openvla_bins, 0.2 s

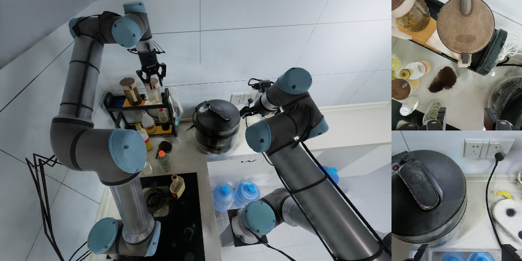R 264 -67 716, -2 22 97, 99 -9 4, 87. L -198 -226 771, 6 67 74, 87 -40 29, 49. Camera 911, -3 -64 -77

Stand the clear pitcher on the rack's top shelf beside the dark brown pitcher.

done
